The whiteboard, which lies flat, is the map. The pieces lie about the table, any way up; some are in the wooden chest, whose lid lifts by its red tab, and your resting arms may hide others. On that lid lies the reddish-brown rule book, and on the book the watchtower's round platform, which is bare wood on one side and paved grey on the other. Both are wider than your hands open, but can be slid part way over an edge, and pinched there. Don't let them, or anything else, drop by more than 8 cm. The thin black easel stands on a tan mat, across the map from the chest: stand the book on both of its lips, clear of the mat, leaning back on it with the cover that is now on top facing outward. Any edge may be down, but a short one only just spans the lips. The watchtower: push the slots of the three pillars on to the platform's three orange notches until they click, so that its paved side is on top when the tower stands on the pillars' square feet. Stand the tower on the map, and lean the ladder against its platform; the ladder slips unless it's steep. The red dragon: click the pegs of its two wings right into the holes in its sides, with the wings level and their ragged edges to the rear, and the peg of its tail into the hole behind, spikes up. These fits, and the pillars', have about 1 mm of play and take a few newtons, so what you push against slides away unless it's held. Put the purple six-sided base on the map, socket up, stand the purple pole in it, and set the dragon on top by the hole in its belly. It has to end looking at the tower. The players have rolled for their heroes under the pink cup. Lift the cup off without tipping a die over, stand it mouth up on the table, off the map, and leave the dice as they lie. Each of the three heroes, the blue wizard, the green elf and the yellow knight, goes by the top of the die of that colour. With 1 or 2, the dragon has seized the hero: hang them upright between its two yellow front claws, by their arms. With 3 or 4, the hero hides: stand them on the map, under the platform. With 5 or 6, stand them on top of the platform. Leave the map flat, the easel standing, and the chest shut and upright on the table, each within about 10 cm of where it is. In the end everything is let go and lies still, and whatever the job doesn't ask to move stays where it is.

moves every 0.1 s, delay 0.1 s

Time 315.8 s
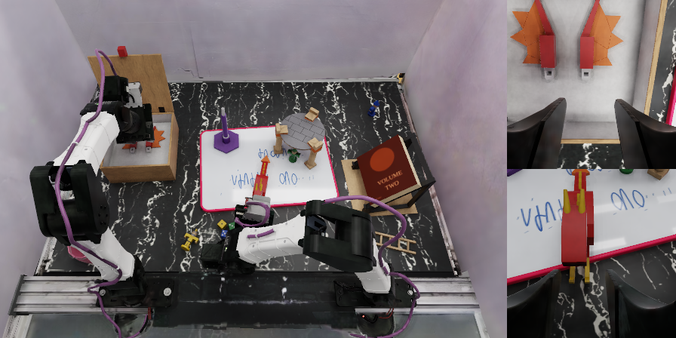C559 R507711346518525595598500482045 L423698395497585553599497510051

R496486505507499499500 L498512512497503502500
R500494503504499498500 L498510513498502502500
R502499501 L498509514
R502501500 L498509514499501501500
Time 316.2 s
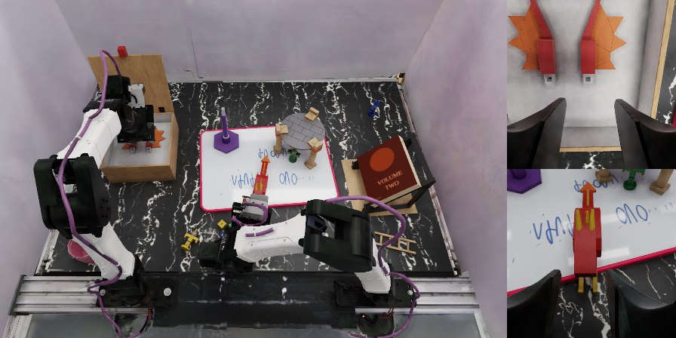C559 R505706347517518597598502482045 L422701397497586551600499507051

R502503499 L498508512
R502503499 L498506511
R502503499 L498504510
R502503499 L498503509
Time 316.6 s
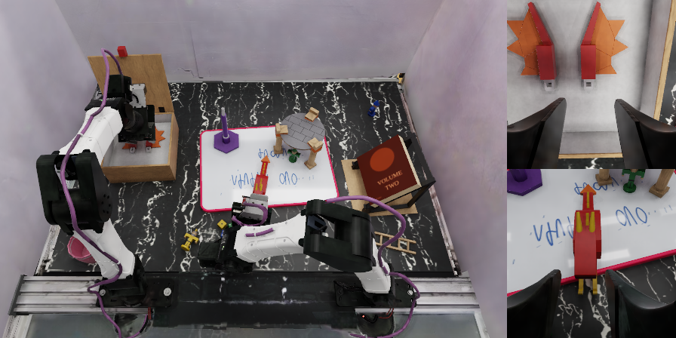C559 R505706347517518597598501483045 L422702397498587550600499506051

R502503499 L499503509
R502503499 L499504508
R502503499 L499504507
R502503499 L499502505
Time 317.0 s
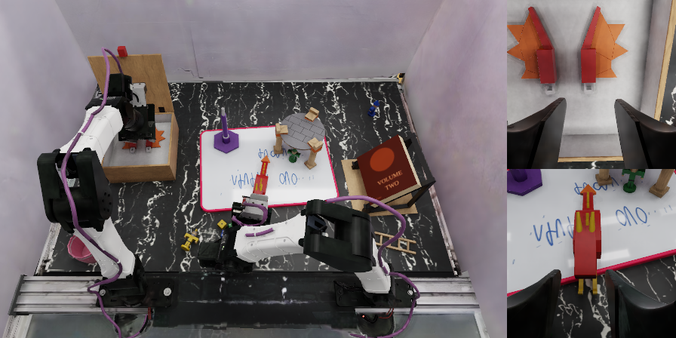C559 R505706347517518597598501483045 L422703399498587549600499506051

R501503499 L499500504
R501502499 L500497504
L500498503
L500499502
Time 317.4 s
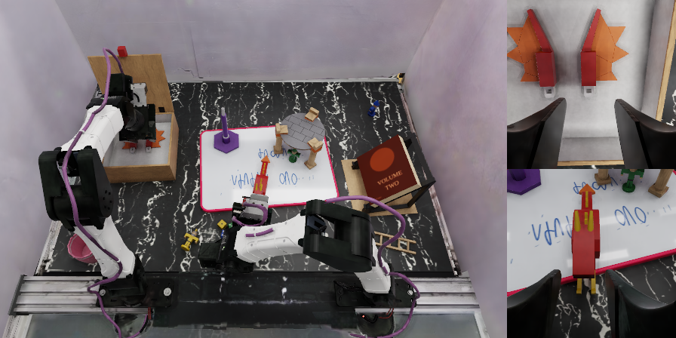C559 R506706347517518597598501483045 L422703399498587549600499506051

hold
hold
hold
hold
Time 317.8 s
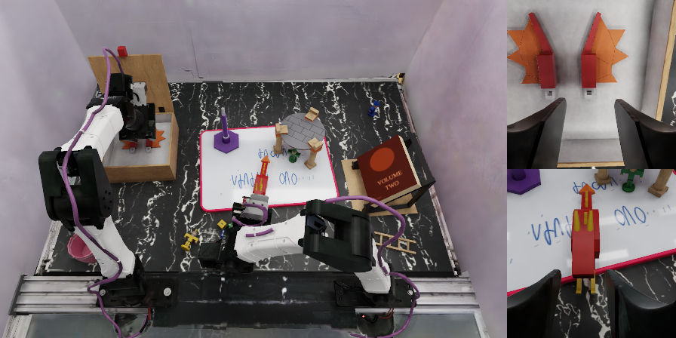C559 R506706347517518597598501483045 L422703400497587550600499506051

hold
R501503508 L499507504
R503504515498500500500 L498513508
R503503521 L498518511499500499500
R497494519499500505500 L499515509
R490487518500499508500 L499511509
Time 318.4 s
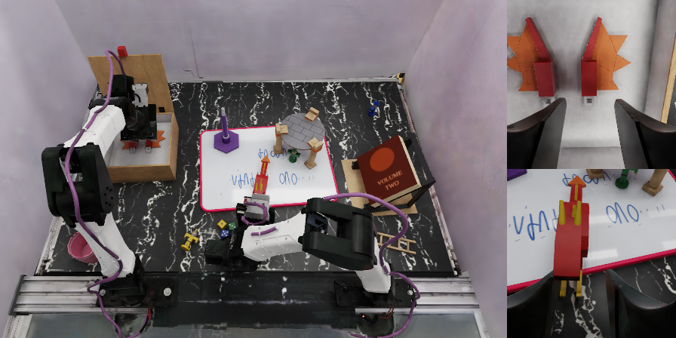C559 R510711350518519596598493483045 L422707401497587549600499506051

R487487515501499508500 L499506509
R490490514501499507500 L498505509
R492491513501500507500 L498505507
R494490513501500507500 L499507506
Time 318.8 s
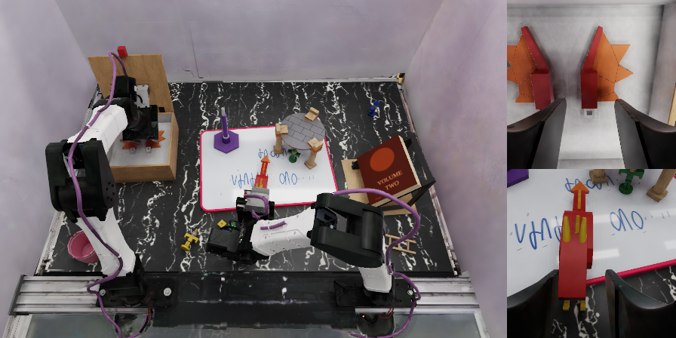C559 R509711353517520596598493484045 L422710404497587549600499506051

R493488513501500508500 L498507505
R493487511501500508500 L498505505
R493487510501500508500 L499505504
R493487509502500508500 L498504504
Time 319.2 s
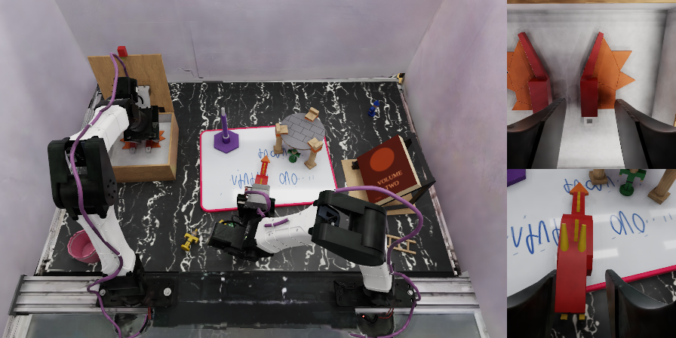C559 R509712356517520596598493484045 L422712405497587549600499506051

R494487508502500507500 L499503503
R494487507502500507500 L499502503
R493486506502500508500 L499501502
R494486505502501508500
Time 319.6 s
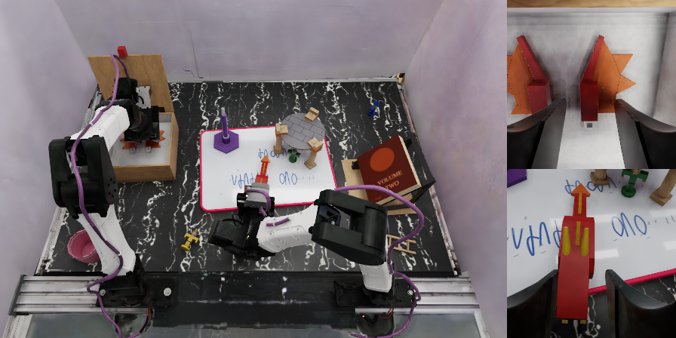C559 R509712356517520596598492484045 L421712405497587549600499506051

R494486505501501508500
R495486505501501508500
R495487505501501507500
R495490504501500506500
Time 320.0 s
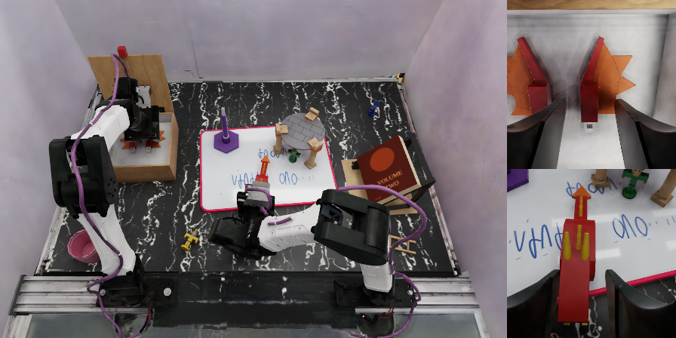C559 R509711357517520596599495484045 L421712406497587549600499506051

R495495502501500504500
R496499501
R498501500
hold
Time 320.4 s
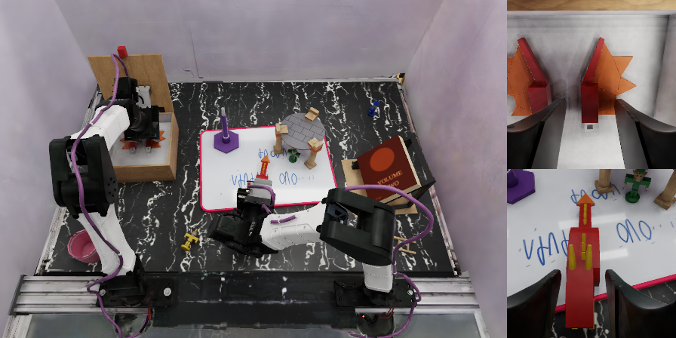C559 R508709358516520597599500484045 L421713406497587549600499506051

hold
hold
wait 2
R499501500500500499460 L500500500500500500460
R499501500500500499460 L500500500500500500460
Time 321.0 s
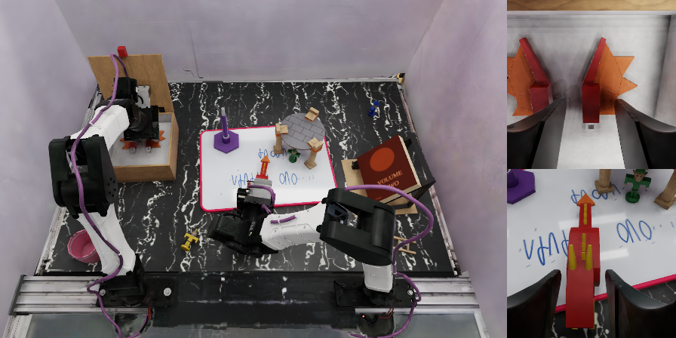C559 R508709358516520597599500484035 L421713406497587549600500507040

R499501500500500499465 L500500500500500500460
R500502500500500499481 L500500500500500500483
R500501500500500499481 L500500500500500500484
R501501500500500499481 L500500500500500500484
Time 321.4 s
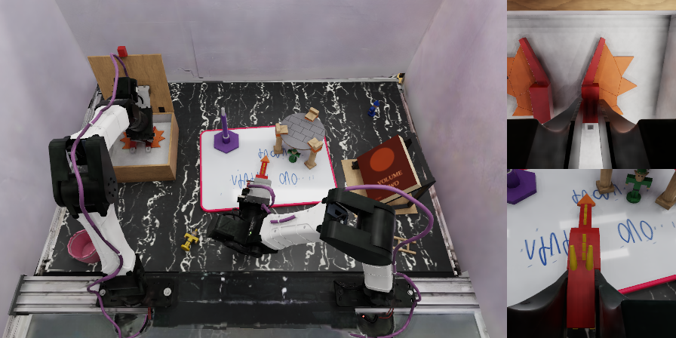C559 R508708358516520597599500484020 L421713406497587549600499507017

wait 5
R501488500 L501499490
R501476500 L502498480
R497466499499500497490 L502499471
R493457498498500496490 L503500463
R485457496494500492490 L503500465
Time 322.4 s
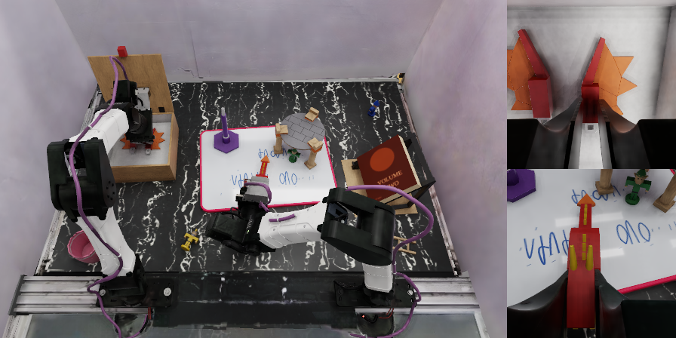C559 R507706358516522596599495484020 L421713403497586550600500507017

R483464493490500487490 L502500469
R483475490487499482490 L502501476
R489492487486499477490 L502501480
R498501486487499477490 L501501483
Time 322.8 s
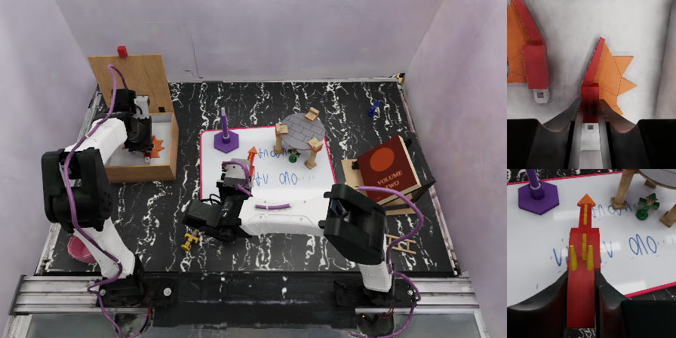C559 R496694358517527595598489486020 L422713396497587550600500506017

R502499488489499479490 L501501486
R503494490491500483490 L501501487
R501489492493500487490 L501501488
R500490493494500489490 L501501488
